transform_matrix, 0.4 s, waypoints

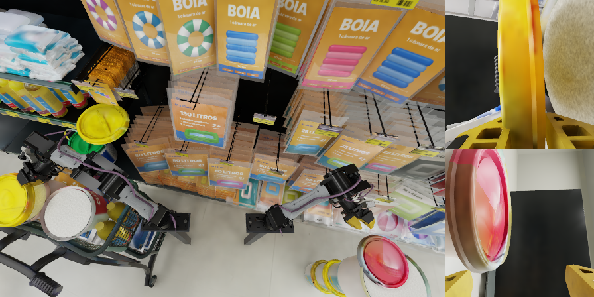R -15 -632 889, -86 -49 -9, -8 -5 100, 65. L 93 718 1063, -58 72 -38, 39 -17 -91, 21. Camera -172 2 1838, 49 -2 -87, 1 -100 2
right matrix: 0.498 -0.079 -0.864 -0.015 -0.867 -0.052 -0.495 -0.632 -0.006 0.995 -0.095 0.889; gripper: 0.065
left matrix: 0.716 0.392 -0.579 0.093 0.673 -0.165 0.721 0.718 0.186 -0.905 -0.382 1.063; gripper: 0.021

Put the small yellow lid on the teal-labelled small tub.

right matrix: 0.501 -0.080 -0.862 -0.036 -0.866 -0.057 -0.497 -0.643 -0.009 0.995 -0.098 0.842; gripper: 0.066
left matrix: 0.717 0.391 -0.577 0.102 0.673 -0.171 0.720 0.716 0.183 -0.904 -0.386 1.045; gripper: 0.000
